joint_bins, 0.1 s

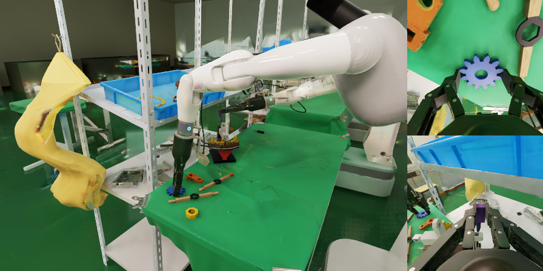R joints 50 -39 -44 75 -7 -33 -28, 541 -116 223, 71 69 -15, 68 -73 -11, 15. L joints -111 65 99 -36 94 68 37, 514 335 7, 14 11 -98, -63 77 -1, 72. Camera 2 988 551, 47 -81 -35, -86 -51 0

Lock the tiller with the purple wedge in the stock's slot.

119 122 138 132 128 133 112 0 128 128 128 128 128 128 128 161
